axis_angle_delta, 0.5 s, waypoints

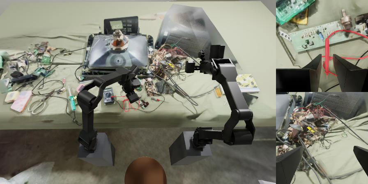R 357 -304 274, 75 2 -67, 2 -100 -2, 86. L 308 90 46, 5 -7 -100, -89 -46 -1, 19. Camera -199 40 874, 54 -1 -84, -2 -100 0

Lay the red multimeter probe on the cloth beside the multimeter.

right position: 0.0 0.0 0.0; rotation: -0.79 -0.10 -0.60 0.1
left position: 0.0 0.1 -2.8; rotation: -0.09 0.49 0.87 2.0; gripper: 1.9
